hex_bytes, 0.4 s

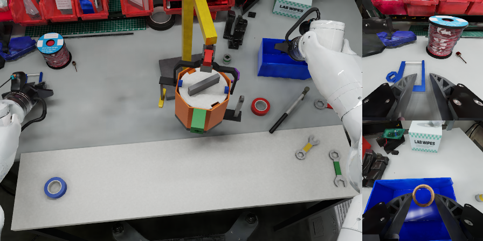R 365 823 661, 9 82 57, 99 1 -17, 40. L -471 890 570, -7 60 80, 100 0 9, 27. Camera 899, 0 90 44, 100 0 0

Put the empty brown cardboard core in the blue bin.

7807F78B88047FC800FFF8017FF7FD800800800A7F
